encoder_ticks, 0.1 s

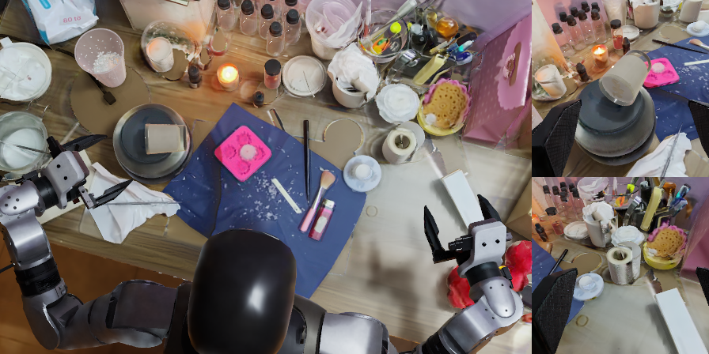R joints 4 -27 -59 -31 18 53 70, 232 -284 181, 89 37 -28, 37 -93 -5, 82. L joints 6 45 49 -14 -22 25 -85, 225 253 177, 63 -68 -37, -76 -64 -11, 78. Camera -17 -27 1233, 23 4 -97, 15 -99 0
2089,1746,1379,1692,2252,2649,2841,82,2122,2566,2602,1894,1795,2331,1076,78

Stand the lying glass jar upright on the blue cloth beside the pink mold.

2089,1746,1379,1692,2252,2649,2841,82,2031,2666,2460,2039,1776,2211,1054,75
